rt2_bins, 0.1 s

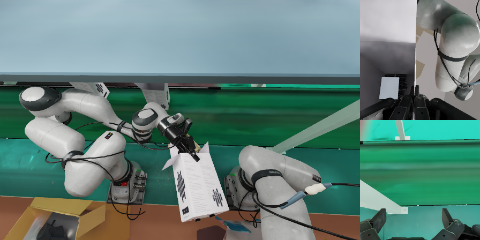R 134 -687 408, 51 -3 -86, -2 -100 2, 89. L 38 -48 297, -74 -68 1, 33 -34 88, 3. Camera -100 -7 901, 47 5 -88, 5 -100 -4

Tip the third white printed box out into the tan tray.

0 128 128 128 128 128 128 0 128 128 128 128 128 128 255
